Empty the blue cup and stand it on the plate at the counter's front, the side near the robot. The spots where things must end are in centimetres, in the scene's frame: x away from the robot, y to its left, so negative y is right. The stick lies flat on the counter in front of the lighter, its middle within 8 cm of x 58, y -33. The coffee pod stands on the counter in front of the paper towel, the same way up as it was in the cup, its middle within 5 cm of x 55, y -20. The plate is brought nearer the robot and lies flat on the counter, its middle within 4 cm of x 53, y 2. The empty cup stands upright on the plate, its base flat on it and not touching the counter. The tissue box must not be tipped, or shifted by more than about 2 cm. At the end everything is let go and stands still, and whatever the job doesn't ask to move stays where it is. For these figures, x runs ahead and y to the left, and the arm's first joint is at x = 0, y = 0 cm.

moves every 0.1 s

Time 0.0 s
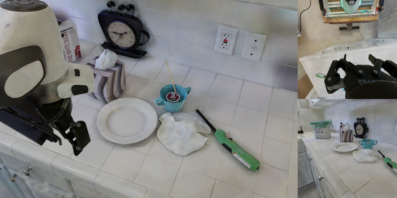C546 R450646350498600495414501551088e396562248

R506502509502498499460
R513505519504496498460
R521508531506494496460
R526510538507493496466
R529510540507492495476
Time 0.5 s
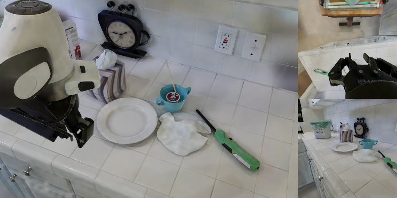C546 R454648356500600500412500548055e398561251

R531509542507491495486
R532509544507491494500
R533508545507491494500
R524505533505493495500
R524505533505493495500
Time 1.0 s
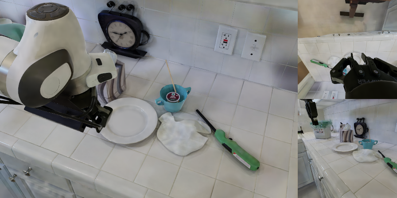C546 R464652371506599510408501540040e404558262

R526505536505492494500
R530506541506491493500
R524504532505493495500
R525506533505493495500
R527506536505492494500
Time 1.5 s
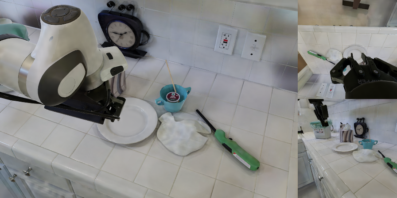C546 R471655382510598518406504532040e409558270

R529506541506492493500
R523505533505494494500
R524506534505493494500
R526506537505492493500
R530506542506492492500
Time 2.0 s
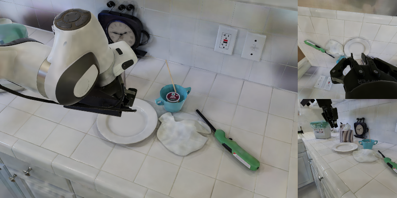C546 R478658393515596525404508526040e413558278

R524504533505494494500
R525505535505493494500
R526505538505493493500
R529506543506492492500
R522505534505494494500
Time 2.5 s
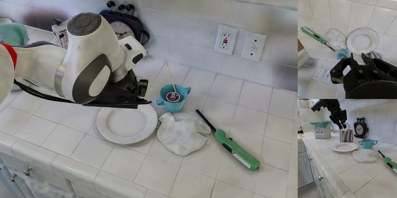C546 R487661406520592533403515519040e419560289

R524506536505494494500
R526505538506493493500
R529505543507492492500
R523504534505494494500
R524506536505495494500
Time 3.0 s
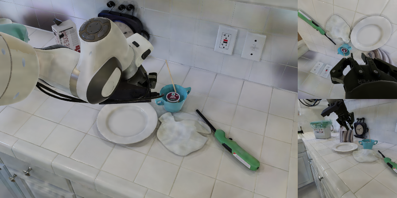C546 R494664417525588540403521513040e423564299

R527505539506494493500
R531505543507493492500
R525504534505495494500
R526506536505495493500
R526505539506494492500
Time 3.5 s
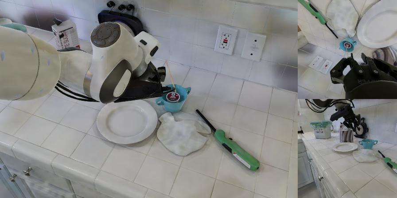C546 R502667429529584546404528508040e428570308

R527504542507493492500
R523504535506495494500
R523504532505496494500
R521502529505496494500
R518500527504496495500
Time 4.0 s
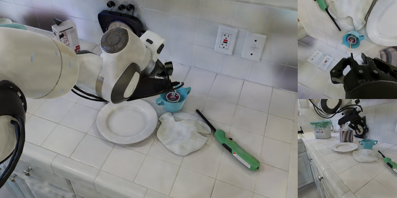C546 R508670439532579552406535504040e433576316

R516499524504496495500
R514498521504497496500
R513498518503497496500
R511498516503498496500
R511497515503498497500
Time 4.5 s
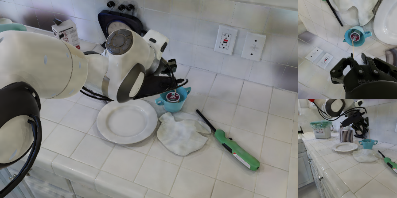C546 R512671444533577555407538503040e436580320

R510497515503498497500
R510497514503497496500
R509497511502498497500
R507497509502498497500
R505496507502499498500
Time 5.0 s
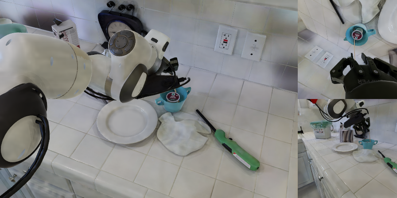C546 R513671447534576556408539503040e437582321

R505495506
R504495505
R504495504
R504495504
R504495504
R504495504
R504495504
R504496504
R503497503
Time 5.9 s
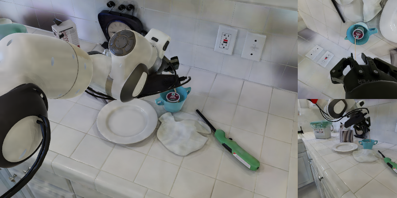C546 R514670447534575557408540503040e438582322

R502498503
R501499502
R501499502
R501499502
R501499502
R501499502
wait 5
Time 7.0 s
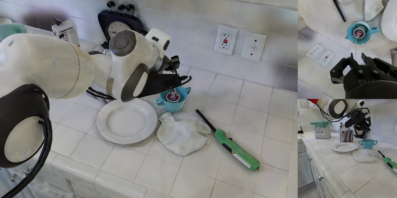C546 R514670448535574557409541502040e438583322

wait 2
R502506504
R504511509
R507517513
R508518515
R508517514
R506511511
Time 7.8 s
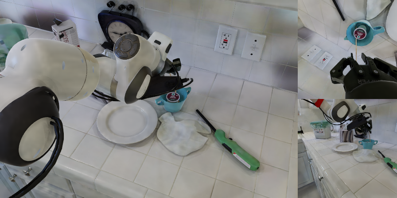C546 R516676452534575557409541502040e440587325

R505508510
R504506509
R504505508
R504506508
R503507508
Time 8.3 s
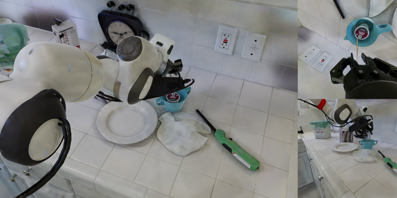C546 R518679454535574558409541502040e441591328

R503507507
R502505506
R501503504
R500501503
hold
